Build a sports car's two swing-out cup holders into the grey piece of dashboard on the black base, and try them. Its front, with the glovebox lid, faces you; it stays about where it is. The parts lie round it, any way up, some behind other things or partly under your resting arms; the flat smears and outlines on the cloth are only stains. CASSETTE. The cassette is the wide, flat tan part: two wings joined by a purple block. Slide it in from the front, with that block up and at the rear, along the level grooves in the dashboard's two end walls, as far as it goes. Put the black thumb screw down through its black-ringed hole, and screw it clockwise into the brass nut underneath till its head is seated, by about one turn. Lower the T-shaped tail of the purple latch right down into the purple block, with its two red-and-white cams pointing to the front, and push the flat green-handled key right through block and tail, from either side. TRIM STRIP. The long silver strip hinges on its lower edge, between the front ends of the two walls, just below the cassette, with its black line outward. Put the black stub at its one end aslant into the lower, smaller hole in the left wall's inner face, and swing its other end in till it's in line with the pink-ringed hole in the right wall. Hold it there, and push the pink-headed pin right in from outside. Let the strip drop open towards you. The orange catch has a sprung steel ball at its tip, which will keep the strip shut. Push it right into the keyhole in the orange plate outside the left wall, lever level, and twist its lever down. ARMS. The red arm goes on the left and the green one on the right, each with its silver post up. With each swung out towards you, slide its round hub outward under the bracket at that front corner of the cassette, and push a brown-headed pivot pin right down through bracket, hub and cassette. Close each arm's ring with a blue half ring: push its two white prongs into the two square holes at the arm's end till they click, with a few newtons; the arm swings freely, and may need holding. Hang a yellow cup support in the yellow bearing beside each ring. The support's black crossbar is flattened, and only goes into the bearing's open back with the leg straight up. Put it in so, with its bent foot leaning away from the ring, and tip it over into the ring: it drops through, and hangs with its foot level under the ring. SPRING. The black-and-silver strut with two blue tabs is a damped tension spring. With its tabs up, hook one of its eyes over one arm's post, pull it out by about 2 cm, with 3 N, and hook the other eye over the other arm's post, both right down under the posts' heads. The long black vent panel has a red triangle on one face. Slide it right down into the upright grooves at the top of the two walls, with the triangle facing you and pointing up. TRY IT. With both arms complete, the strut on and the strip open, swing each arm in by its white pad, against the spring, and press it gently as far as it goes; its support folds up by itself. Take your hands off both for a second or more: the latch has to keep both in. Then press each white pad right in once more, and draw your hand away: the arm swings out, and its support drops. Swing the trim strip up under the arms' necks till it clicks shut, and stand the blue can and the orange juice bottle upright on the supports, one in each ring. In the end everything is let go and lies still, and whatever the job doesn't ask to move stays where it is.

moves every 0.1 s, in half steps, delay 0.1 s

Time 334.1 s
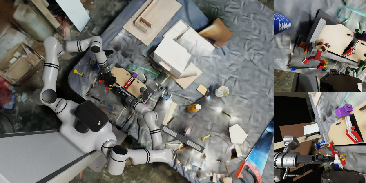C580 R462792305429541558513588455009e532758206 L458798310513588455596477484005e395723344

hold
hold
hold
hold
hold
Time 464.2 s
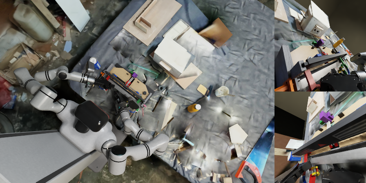C580 R465824307473560575551575458000e531757218 L463802309586548485522438425000e341754309

R489488516e491512501
R494474506e497506492
R496466498
R502464503
R512466511
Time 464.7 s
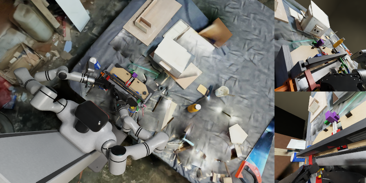C580 R463818308472560575550576458000e531757220 L463802309586548485522438425000e341754309

R513478513e507490500
R512488511e503498493
R509492511
R505492508
R508492512
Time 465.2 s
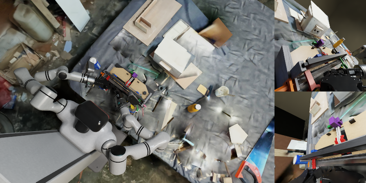C580 R465814311472560575550576458000e532754222 L463802309586548485522438425000e341754309

R509496511
R508496509
R505498504
R504498502e498506494
R504498502
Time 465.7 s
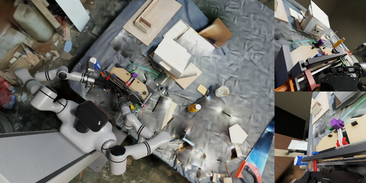C580 R466813312472560575551576459000e533753222 L463802309586548485522438425000e341754309

hold
R494500490
R485498481
R486498485
R484478486
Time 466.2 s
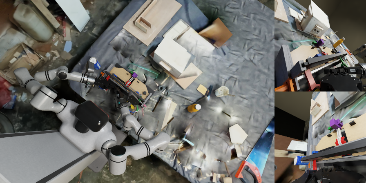C580 R466813310473560575550575458000e532755221 L463802309586548485522438425000e341754309

R478456481
R480464487e501500497
R502492496e498504494
R502502496
R499500498
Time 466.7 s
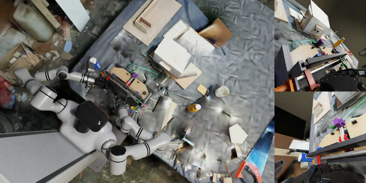C580 R463808308472560575551576458000e532755221 L463802309586548485522438425000e341752310

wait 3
L475474513508512509540
L448446526515524516540
L439434534522528519540
L435438528521528522536
L434438530521528522523e499384529
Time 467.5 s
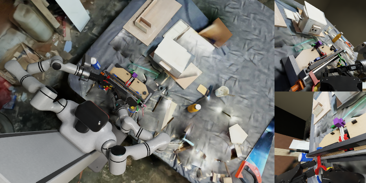C580 R463808308472560575550576458000e532755221 L453791315578559479516449416047e339737317

L435440532520528523511e504390521
L442446532520528523500
L448452531520528520500
L461466532520528520500
L471478533520528520500
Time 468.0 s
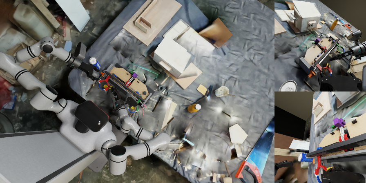C580 R463808308472560575550576458000e532755221 L438778323559577474501466406063e342716323

L486492530522528519500
L494504532522528519500
L503512534522530519500
L508516535521530518500
L507520533519530519500
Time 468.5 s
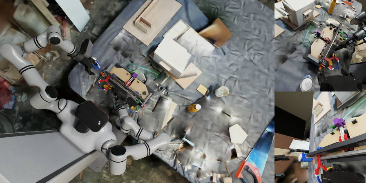C580 R463808308472560575550576458000e532755221 L435779332537590477483482403063e355710333

L504522536520530520500
L496522538522530519500
L490526540521530518500
L481528541519526519500
L478524536515522516500
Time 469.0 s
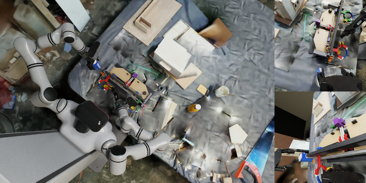C580 R463808308472560575550576458000e532755220 L433785343515598488460495408063e369711340

L482520531512518511500
L483516525509514511500
L486514519508510509500
L490510514506508506500
L491508513505508504500
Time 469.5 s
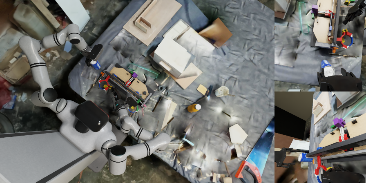C580 R463808308472560575550576458000e532755220 L428790349504600496449498414063e374712341

L491508513505508504500
L492508510503506505500
L492508510503506505500
L493506512505506504500
L494504506504504502500
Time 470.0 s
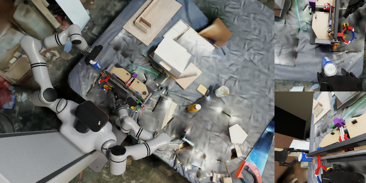C580 R463808308472560575550576458000e532755220 L426792352501600499445499417063e374713342

hold
hold
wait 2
L499518503498502501500
L498536504
L497526499
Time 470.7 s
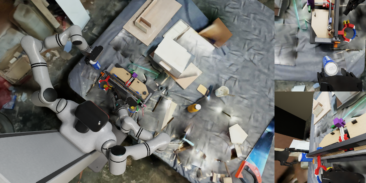C580 R463808308472560575550576458000e532755220 L426794353500600500443500418063e375714342

L499520498
L500524500
L499518498
L499514498
L502516499
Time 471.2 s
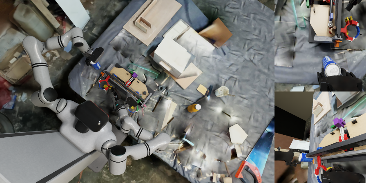C580 R463808308472560575550576458000e532755220 L425800353499600499443499418063e374717342

L499518498
L502510499
L500510500
L500512500
L499516498
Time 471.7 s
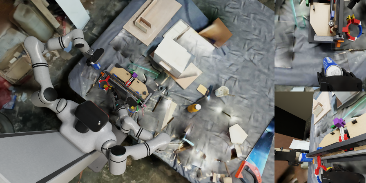C580 R463808308472560575550576458000e532755220 L425803353499600499443499418063e374718342

L499514498
L499508498501500502460
L500504500501500502460
L502500499500500500460
L502500499498500501460
